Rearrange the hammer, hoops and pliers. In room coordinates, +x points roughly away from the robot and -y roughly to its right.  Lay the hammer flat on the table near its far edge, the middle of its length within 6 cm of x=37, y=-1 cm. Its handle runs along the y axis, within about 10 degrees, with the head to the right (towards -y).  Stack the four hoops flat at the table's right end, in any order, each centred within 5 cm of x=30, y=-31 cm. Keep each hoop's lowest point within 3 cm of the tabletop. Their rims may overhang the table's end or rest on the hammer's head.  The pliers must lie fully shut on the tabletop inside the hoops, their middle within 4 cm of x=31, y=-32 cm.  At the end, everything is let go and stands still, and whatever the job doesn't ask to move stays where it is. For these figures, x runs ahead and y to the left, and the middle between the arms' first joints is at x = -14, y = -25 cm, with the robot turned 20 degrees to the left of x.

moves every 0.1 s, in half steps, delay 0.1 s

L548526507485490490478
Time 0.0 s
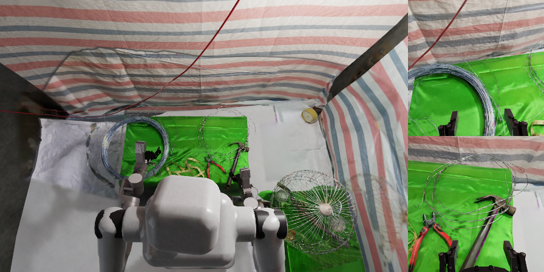C572 R545825308488558580599502514070e559739190 L429800333512559580599499486071e415748201

L594550515467480480478
L630554525463478471485
L629550529465476473500
L629554527465476473500e611526589
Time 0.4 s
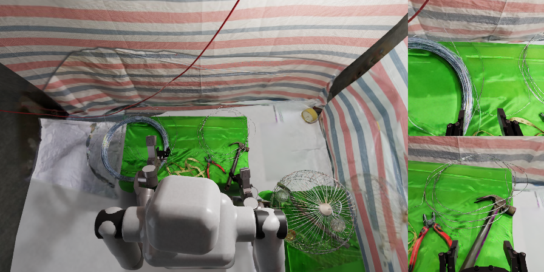C572 R545825308488558580599502514070e559739190 L445811334510574566599485502050e430755211

L631554527464476471500e560524599
L624556527464478475500
L620556528462480478500
L620554528462480478500
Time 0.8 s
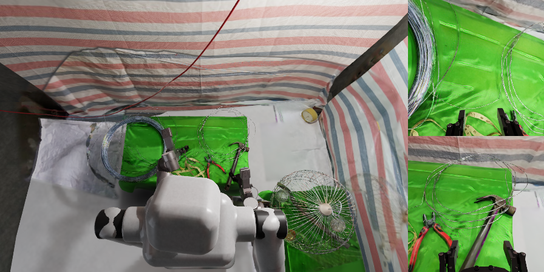C572 R545825308488558580599502514070e559739190 L474825337517589543590469530049e443759233

L617554529465480479500
L600560529470484484500
L583568528476488488500e496480622
L546554522488494495500
